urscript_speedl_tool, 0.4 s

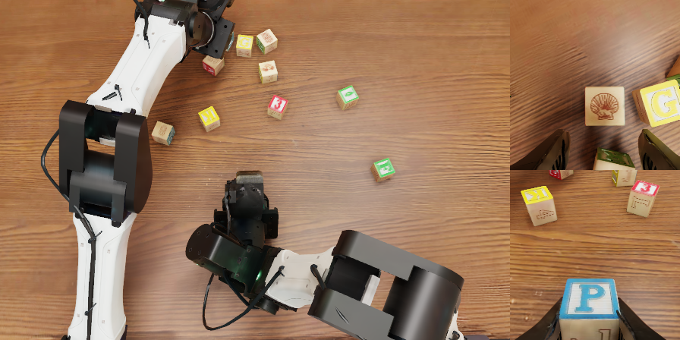R -15 861 255, -2 44 90, 100 -1 3, 29. L -70 831 537, 21 87 45, 91 -1 -42, 40. Camera 893, 0 95 31, 100 0 0

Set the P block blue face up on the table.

speedl(in_tool([-0.001, 0.000, 0.001, 0.00, 0.00, 0.00]), a=5) # right
rq_move(210) # right
speedl(in_tool([0.000, 0.000, 0.000, 0.00, 0.00, 0.00]), a=5) # left
rq_move(151) # left
